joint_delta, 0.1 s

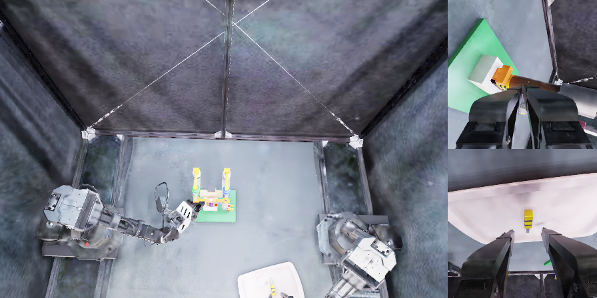R joints 51 22 16 158 -74 143, -208 -200 43, 48 8 -87, -16 99 0, 30. L joints -9 8 47 95 50 131, 99 77 102, 68 -55 -48, 38 -30 88, 0. Camera -214 17 1256, 43 -1 -90, 2 -100 3

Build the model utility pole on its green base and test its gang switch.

R486510524488537505501
